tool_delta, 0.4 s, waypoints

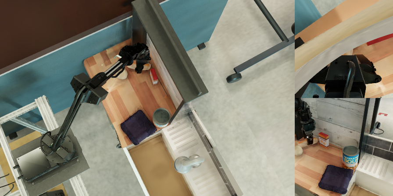R -25 1220 429, 0 100 2, -8 2 -100, 48. Camera 1353, 0 97 23, 100 -1 0

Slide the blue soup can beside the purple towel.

R502579436506512485481
